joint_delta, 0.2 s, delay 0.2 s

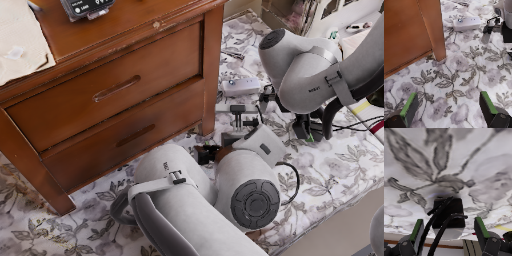R joints 125 -32 -135 -130 -52 116 -10, 404 -459 29, -39 -34 -86, 66 -75 0, 74. L joints 53 -24 -103 -143 22 187 -53, 396 -153 204, 60 -31 -74, -45 -89 0, 86. Camera 85 107 924, 46 -25 -85, -48 -88 0

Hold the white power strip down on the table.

R394620610463609510407501
